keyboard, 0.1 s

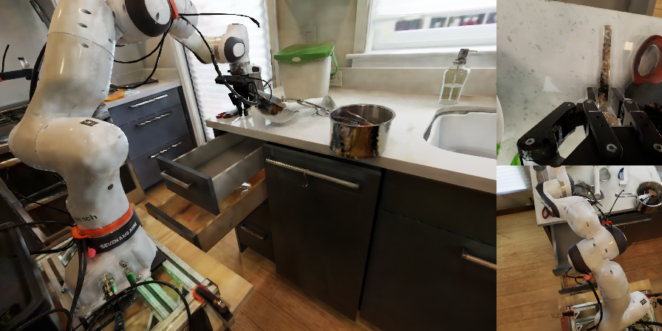R -68 347 1071, -7 100 1, -82 -6 57, 22. Camera 366, -7 50 86, 99 13 0

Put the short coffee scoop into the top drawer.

> x1
